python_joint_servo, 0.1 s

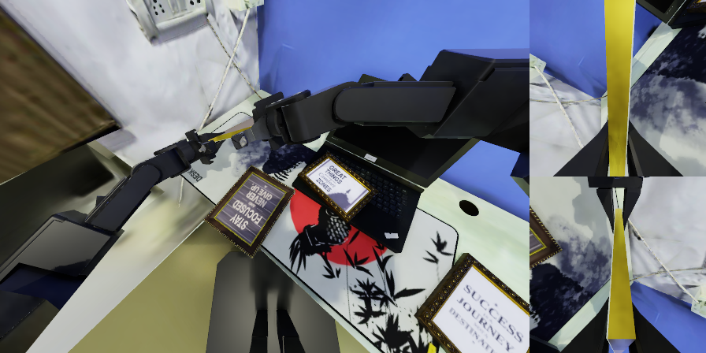R joints -76 25 90 -113 -19 21 59, 537 40 212, 62 46 -63, 53 35 77, 15. L joints 15 -39 -27 100 -12 -22 4, 580 160 128, 71 -68 -18, -53 -35 -77, 15. Torso joints 80. Base. Camera 219 25 494, 50 1 -86, 0 -100 -1
right.servo_j([-1.320, 0.432, 1.570, -1.967, -0.334, 0.370, 1.023])
right.gripper.move(0.015)
left.servo_j([0.262, -0.684, -0.464, 1.744, -0.209, -0.392, 0.068])
left.gripper.move(0.015)
torso.move(0.080)
base.move(0.000, 0.000, 0.000)

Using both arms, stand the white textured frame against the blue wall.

right.servo_j([-1.331, 0.434, 1.505, -1.926, -0.415, 0.345, 0.967])
right.gripper.move(0.000)
left.servo_j([0.388, -0.755, -0.456, 1.778, -0.091, -0.575, -0.058])
left.gripper.move(0.000)
